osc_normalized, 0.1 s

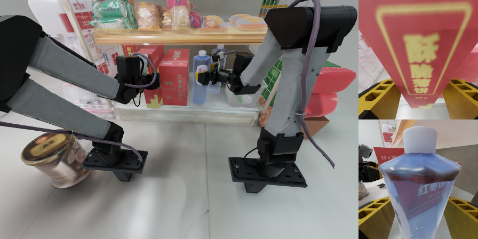R 396 -47 172, 47 88 -1, 88 -47 1, 76. L 334 196 169, 98 -1 -21, -2 -100 0, 65. Camera -233 -7 422, 74 9 -66, 10 -100 -2

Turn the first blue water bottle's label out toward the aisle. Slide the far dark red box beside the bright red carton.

[0.000, 0.000, 0.000, -0.001, 0.008, 0.001, -0.37, 0.000, 0.000, 0.004, 0.000, 0.000, 0.000, -0.24]
